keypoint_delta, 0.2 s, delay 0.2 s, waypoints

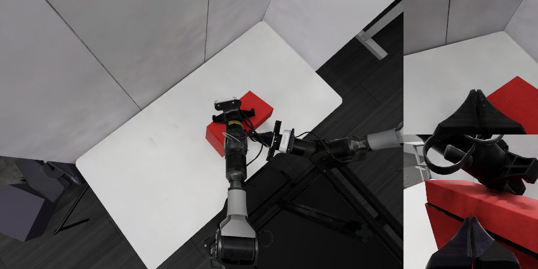R 191 709 136, -94 20 29, 29 -1 96, 0. L 118 712 257, 8 59 80, 96 -26 10, 0. Camera 948, 1 98 20, 100 -1 0

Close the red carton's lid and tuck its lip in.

R495503510501502504502502504 L500508499500504498500503499
